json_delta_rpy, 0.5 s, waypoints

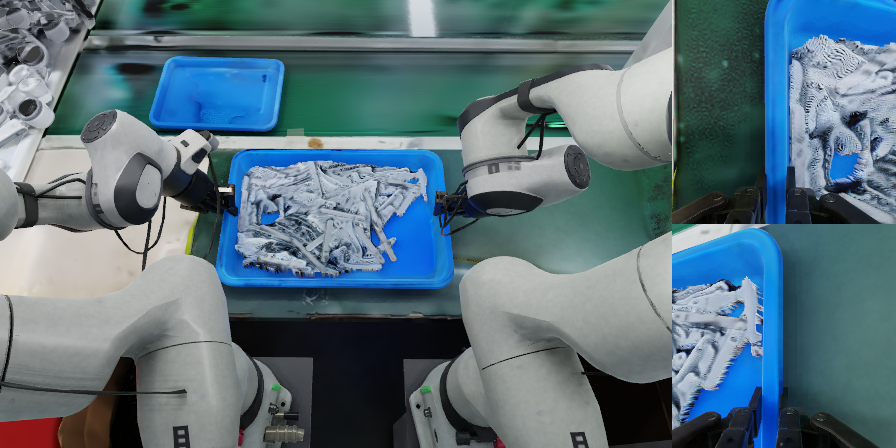R 386 -200 33, 28 37 -89, -1 -92 -39, 17. L 383 262 34, 10 -38 -92, 0 -92 38, 17. Camera -119 16 923, 47 1 -88, 1 -100 -1

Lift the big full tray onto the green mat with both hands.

{"right": {"position": {"x": -0.5, "y": 0.2, "z": 0.0}, "rotation": {"roll": 0.0, "pitch": 0.0, "yaw": -0.1}, "grip": 0.52}, "left": {"position": {"x": 0.8, "y": 0.0, "z": 1.6}, "rotation": {"roll": -0.5, "pitch": 0.1, "yaw": -0.5}, "grip": 0.52}}
